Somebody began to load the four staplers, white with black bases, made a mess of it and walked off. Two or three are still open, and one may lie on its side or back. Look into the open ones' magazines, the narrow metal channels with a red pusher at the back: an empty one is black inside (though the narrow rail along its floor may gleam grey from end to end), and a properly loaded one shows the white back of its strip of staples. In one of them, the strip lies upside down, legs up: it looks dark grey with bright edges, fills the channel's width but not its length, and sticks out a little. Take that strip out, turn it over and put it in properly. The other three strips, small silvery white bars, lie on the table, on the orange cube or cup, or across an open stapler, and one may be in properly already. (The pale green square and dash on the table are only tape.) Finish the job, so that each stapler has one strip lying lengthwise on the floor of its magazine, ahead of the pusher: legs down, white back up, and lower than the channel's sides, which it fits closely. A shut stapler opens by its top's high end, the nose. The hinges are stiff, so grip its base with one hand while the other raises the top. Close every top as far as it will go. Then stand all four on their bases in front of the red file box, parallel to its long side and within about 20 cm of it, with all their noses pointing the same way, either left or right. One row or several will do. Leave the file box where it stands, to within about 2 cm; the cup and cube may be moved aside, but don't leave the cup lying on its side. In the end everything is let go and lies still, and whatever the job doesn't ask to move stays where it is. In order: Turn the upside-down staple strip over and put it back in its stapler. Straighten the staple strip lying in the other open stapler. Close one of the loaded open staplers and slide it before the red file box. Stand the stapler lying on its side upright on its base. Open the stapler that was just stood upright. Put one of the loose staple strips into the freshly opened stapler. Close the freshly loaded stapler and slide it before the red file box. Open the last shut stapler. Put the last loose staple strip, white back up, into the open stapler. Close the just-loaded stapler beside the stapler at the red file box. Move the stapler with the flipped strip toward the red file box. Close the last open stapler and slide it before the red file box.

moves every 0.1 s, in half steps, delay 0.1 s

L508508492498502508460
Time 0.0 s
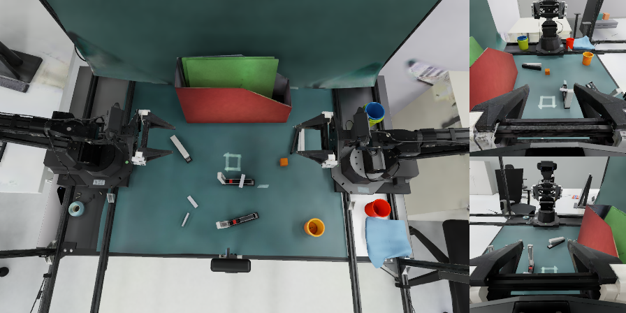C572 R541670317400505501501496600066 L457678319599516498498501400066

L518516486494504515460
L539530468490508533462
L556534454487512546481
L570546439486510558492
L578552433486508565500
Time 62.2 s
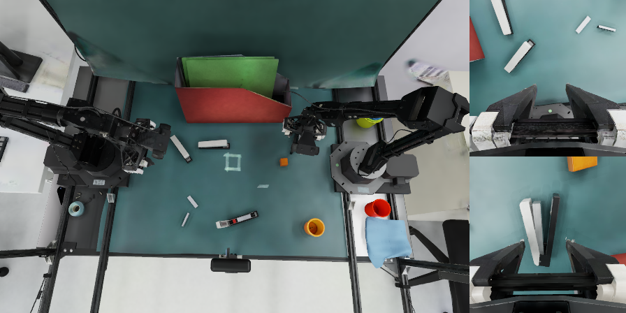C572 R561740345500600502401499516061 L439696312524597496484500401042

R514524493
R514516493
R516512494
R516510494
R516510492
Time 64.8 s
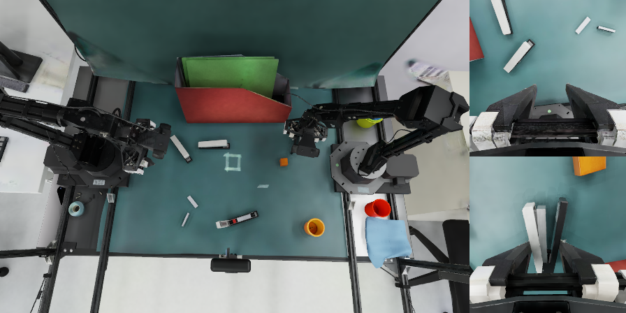C572 R563740343500600499402500522038 L439696312524597495486499401042

R440440440475566533490 L558500489473446491500
R432442426465576535490 L577496488465432490500
R430444417457578535490 L590492487462424489500
R428444417450578529490 L594492484457422490500
R426444416444576526490 L594490484455422489500
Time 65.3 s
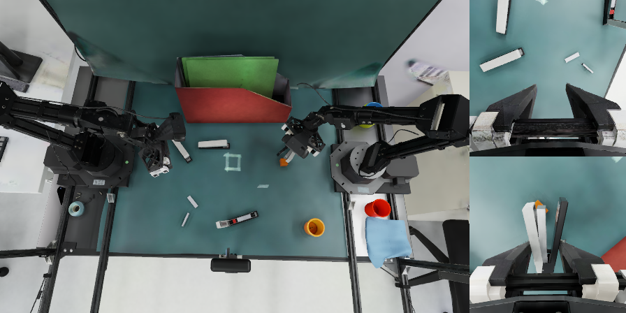C572 R549728327471594481433495574038 L453699308532594486538473411042

R426444416440574518490 L596490484455424491500
R426444416437572514490 L596488486455424491500
R426442414432568508490 L596490484452426493500
R428440417429564503490 L594488486450428492500
R428440417426560499490 L594486486450428492500
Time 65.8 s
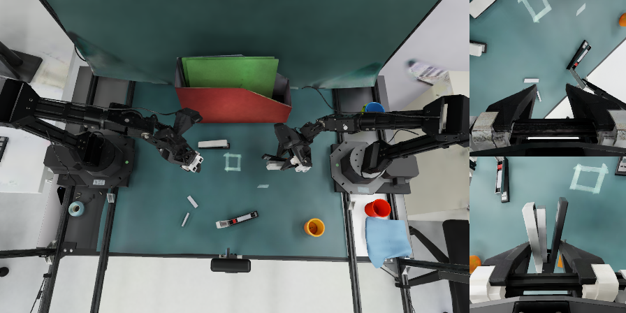C572 R536719311451579463477530593038 L470700303544587477575451456042

R423440418425558494490 L594486488450428494500
R419436419424556490490 L594484486448430494500
R417434418423552487490 L594484484448432494500
R424436424429546487490 L587484482450440494500
R431440430433542488490 L581482481454448493500
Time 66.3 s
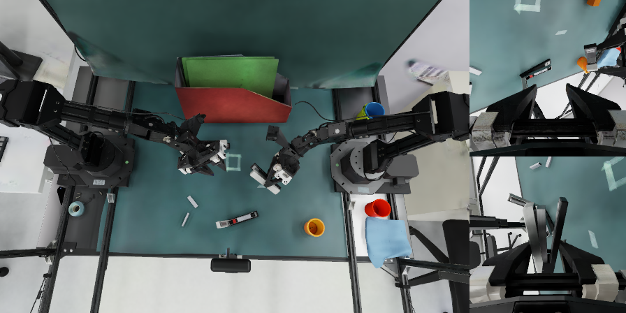C572 R523710293438559448522576561038 L490702300558578475581447524042

R445450447450530492490 L560480482465462493500
R458458461464520495490 L545478486475474494500
R470466480482510500490 L525476490487486493500
R480474491491504504490 L514476493496494493500
R483474494498500508490 L508478492498500493500
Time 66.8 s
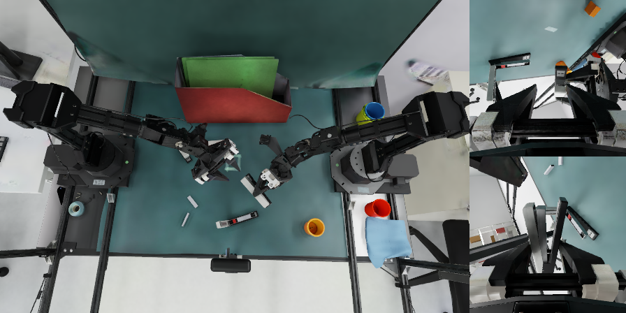C572 R516705285433550445539587531038 L499702298564572475572455553042

R484476496498500508490 L506478493
R487476495500498508490 L505478495
R487476495501498506490 L507478498
R491482496501498506490 L505480495
R497488497 L503482497
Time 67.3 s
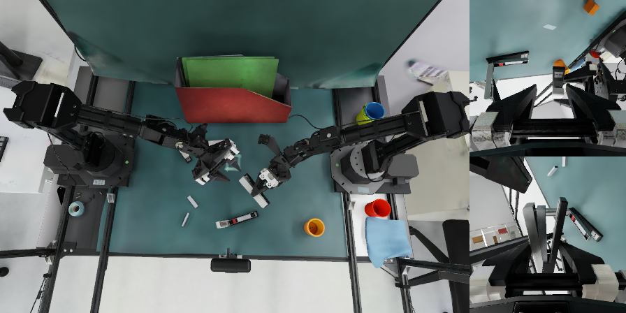C572 R514704284432548445537588530038 L500701297565571474571454554042

R498490500 L501488496
R498492500 L500490498
R500494498 L500496500
R500496500
R500496500
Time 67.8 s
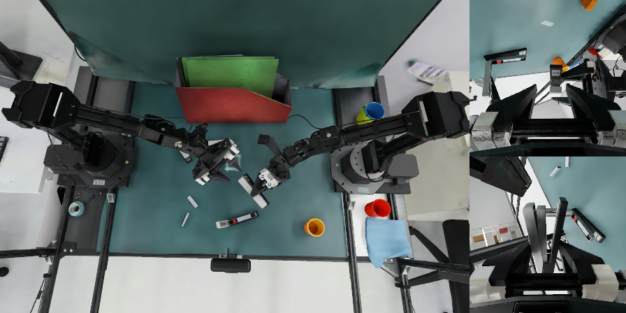C572 R514703284432547444536588530038 L500700297566570474570453554042

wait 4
L509506498
L517510496498502500500
L535520492496504499500
L546532490494504501500
L549536493
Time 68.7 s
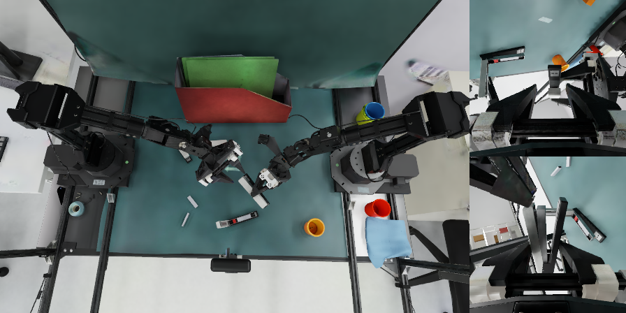C572 R514703284432547444536588530038 L505701295566569471571453552042

L543536494
L532530497
L523522497
L513514499
L505510497
